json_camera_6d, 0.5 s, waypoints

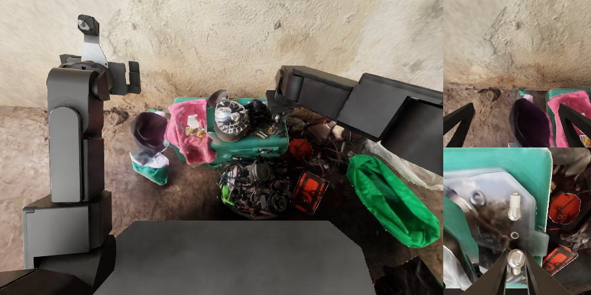R 190 -107 677, 0 49 87, 100 3 -2, 20. L -261 -187 476, -12 -50 85, 99 4 17, 99. Base. Camera 760, 0 -50 -87
{"right": {"position": [0.190, -0.107, 0.677], "rotation": [0.035, -0.873, 0.486, 0.999, 0.028, -0.021], "gripper": 0.020}, "left": {"position": [-0.261, -0.187, 0.476], "rotation": [0.119, -0.863, -0.492, 0.985, 0.041, 0.166], "gripper": 0.099}, "base": [0.000, 0.000, 0.000]}

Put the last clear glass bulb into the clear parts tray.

{"right": {"position": [0.190, -0.103, 0.678], "rotation": [0.037, -0.877, 0.479, 0.999, 0.036, -0.013], "gripper": 0.033}, "left": {"position": [-0.261, -0.186, 0.477], "rotation": [0.119, -0.863, -0.491, 0.985, 0.042, 0.166], "gripper": 0.099}, "base": [0.000, 0.000, 0.000]}
